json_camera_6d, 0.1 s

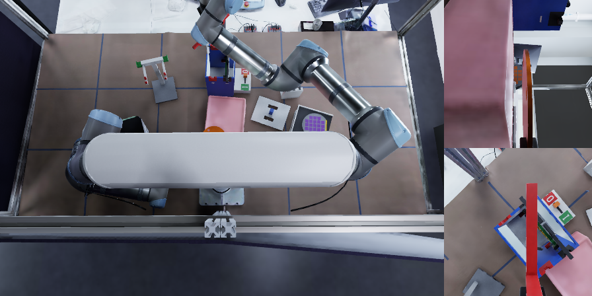R -49 -543 1215, 1 22 98, 74 65 -16, 14. L -66 2 1515, 80 -59 12, -1 -21 -98, 5. Camera 1607, -1 -21 -98
{"right": {"position": [-0.049, -0.543, 1.215], "rotation": [0.670, -0.726, 0.154, 0.742, 0.652, -0.155], "gripper": 0.014}, "left": {"position": [-0.066, 0.002, 1.515], "rotation": [-0.599, -0.781, 0.179, -0.012, -0.215, -0.977], "gripper": 0.005}}

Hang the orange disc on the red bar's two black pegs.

{"right": {"position": [-0.049, -0.543, 1.215], "rotation": [0.671, -0.725, 0.154, 0.741, 0.653, -0.155], "gripper": 0.000}, "left": {"position": [-0.066, 0.000, 1.501], "rotation": [-0.598, -0.781, 0.180, -0.014, -0.215, -0.977], "gripper": 0.000}}
